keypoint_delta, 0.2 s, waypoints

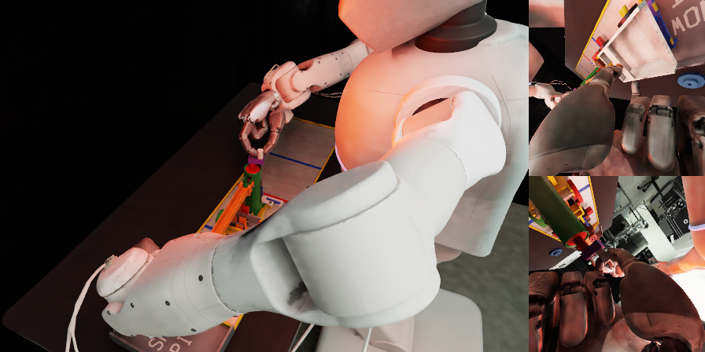R -10 548 672, 7 65 -76, 100 0 9, 13, tips -48 -82 193, -46 -103 194, -28 -77 96, -8 -81 90, 9 -89 81. L -172 614 388, 32 90 28, -88 18 44, 28, tips -52 75 195, -52 112 195, -29 79 95, -10 81 91, 9 87 82. Camera 765, 0 68 73, 100 0 0

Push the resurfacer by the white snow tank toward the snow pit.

R493500488514500501490500499m500500500 L500500499496501504504499500t500500500i500500500r500500500l500500500
